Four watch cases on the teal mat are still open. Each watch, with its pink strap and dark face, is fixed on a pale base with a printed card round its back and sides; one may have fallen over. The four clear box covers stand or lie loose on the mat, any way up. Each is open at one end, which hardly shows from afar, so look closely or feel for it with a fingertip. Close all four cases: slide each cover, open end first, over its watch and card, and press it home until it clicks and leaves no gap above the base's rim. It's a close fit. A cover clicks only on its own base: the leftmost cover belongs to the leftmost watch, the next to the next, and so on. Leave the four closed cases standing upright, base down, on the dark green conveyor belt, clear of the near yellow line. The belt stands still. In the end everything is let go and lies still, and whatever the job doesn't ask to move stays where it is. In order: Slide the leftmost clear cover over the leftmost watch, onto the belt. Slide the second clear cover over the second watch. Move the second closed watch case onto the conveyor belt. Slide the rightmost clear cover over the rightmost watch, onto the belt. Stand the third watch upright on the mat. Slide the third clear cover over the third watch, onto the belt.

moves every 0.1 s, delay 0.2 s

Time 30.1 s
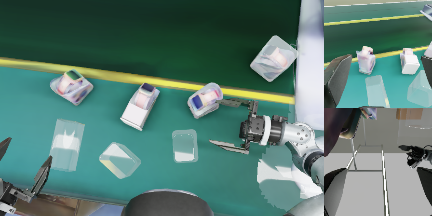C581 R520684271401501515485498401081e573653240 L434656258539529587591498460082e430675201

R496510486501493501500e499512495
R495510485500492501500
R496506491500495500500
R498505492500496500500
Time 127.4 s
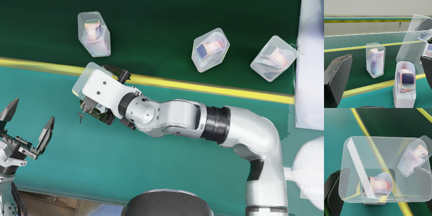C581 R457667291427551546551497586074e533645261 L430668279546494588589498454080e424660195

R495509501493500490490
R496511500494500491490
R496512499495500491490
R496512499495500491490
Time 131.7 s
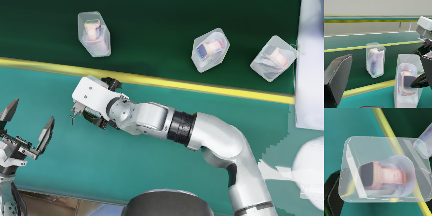C581 R452692289438569538550498586073e521651258 L430668279546494588589498454080e424660195

R506518501499501496490
R507519500498501495490
R510522499497501494490
R512524498497501493490
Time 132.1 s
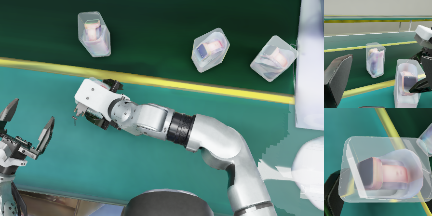C581 R452696289439570537550498587073e521653257 L430668279546494588589498454080e424660195

R513525498497501492490
R515526497497501491490
R516526496497501491490
R517526496497501491490
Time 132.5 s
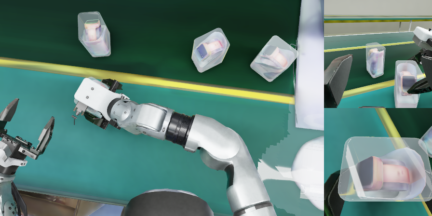C581 R451696290437569536550500587073e521653257 L430668279546494588589498454080e424660195

R511514498499501494490
R506503501501501497490
R504494502502501499490
R502486503502501500490
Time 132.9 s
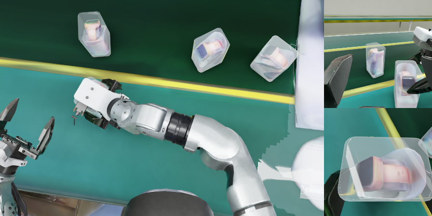C581 R451696290437568537550499587073e521653257 L430668279546494588589498454080e424660195

R502479503
R500472504
R498477503
R499487503
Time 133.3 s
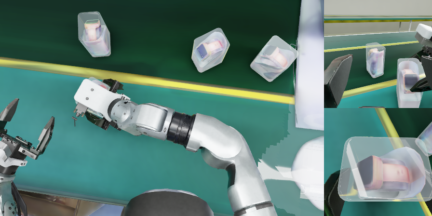C581 R453693289439570537549496587073e521652258 L430668279546494588589498454080e424660195

R499494503
R499494504
R499494504
R499494504
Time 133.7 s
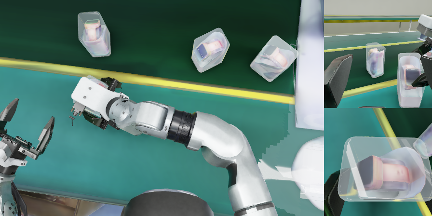C581 R453690289439570537549497587073e521650258 L430668279546494588589498454080e424660195

R499495503
R499496503
R500497502
hold
hold
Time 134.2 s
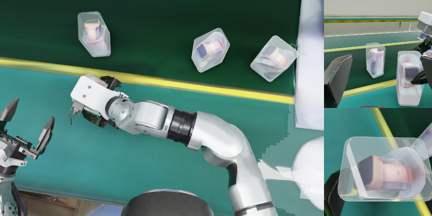C581 R452689290439569538550496587073e521650258 L430668279546494588589498454080e424660195

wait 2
R507499513500505500490
R515499526500509501490
R515499528500510501490
R517499529500510501490
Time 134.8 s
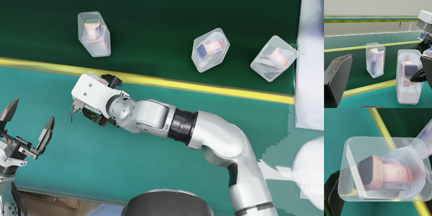C581 R454688292439569540552497585073e522649259 L430668279546494588589498454080e424660195

R519501531500511501490
R517501528501510500490
R520500529501511500490
R523501531501512500490
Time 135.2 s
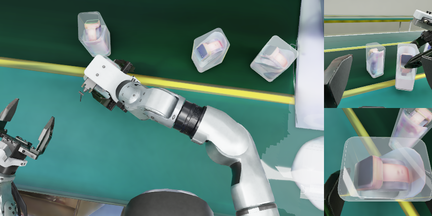C581 R460688302444568547563498578073e524649259 L430668279546494588589498454080e424660195

R520500526501510501490
R523500526501510500490
R527500527501510500490
R525502523501509500490
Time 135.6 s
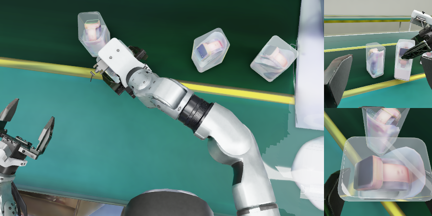C581 R467689310450567554572499569073e525648259 L430668279546494588589498454080e424660195

R527501523502510500490
R529502522501510500490
R528501520501509499490
R525504517501508499490
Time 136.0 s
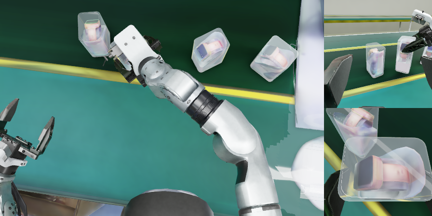C581 R475688318455567560580499561073e527648260 L430668279546494588589498454080e424660195

R522506514501506499490
R521508513500506499490
R518506512501505499490
R512509507501503499490
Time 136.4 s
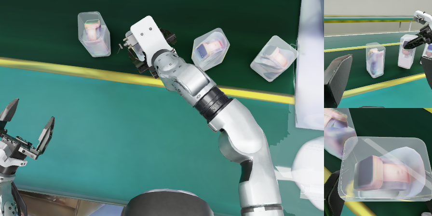C581 R483689323461566564585500553073e529649260 L430668279546494588589498454080e424660195

R507511504
R505511503
R504510502
R503511501
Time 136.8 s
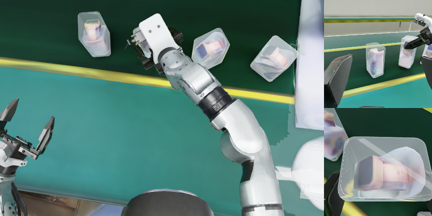C581 R487692325463566566587500549073e530650260 L430668279546494588589498454080e424660195

R502511500
R502511500
R502508500
R502505500
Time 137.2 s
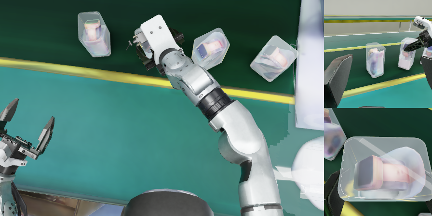C581 R487694325463565566587500549073e529651260 L430668279546494588589498454080e424660195

R502504500
R502503500
R502503500
R502503500
R501503500
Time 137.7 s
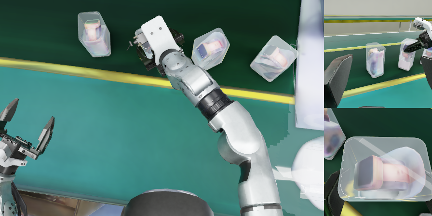C581 R487695325463565566587500549073e529652260 L430668279546494588589498454080e424660195

hold
hold
hold
hold
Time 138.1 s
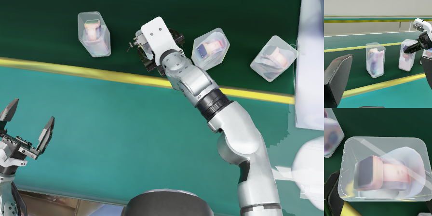C581 R488696325464566566587499549073e529652260 L430668279546494588589498454080e424660195

R500499500500500500514
R500499500500500500510
R500500500500500500508
hold
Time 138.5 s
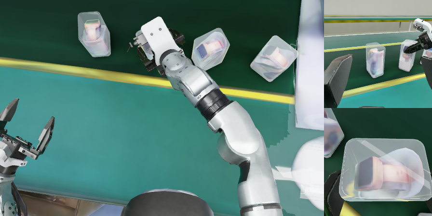C581 R488696326464566566587498549077e529652260 L430668279546494588589498454080e424660195

hold
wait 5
R502493497
R504485494
R504479492
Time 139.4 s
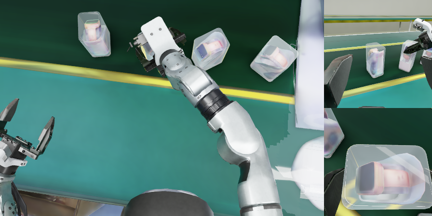C581 R488696326464566566587498550081e530652260 L430668279546494588589498454080e424660195

R501481488
R502478487
R502473486
R502462481
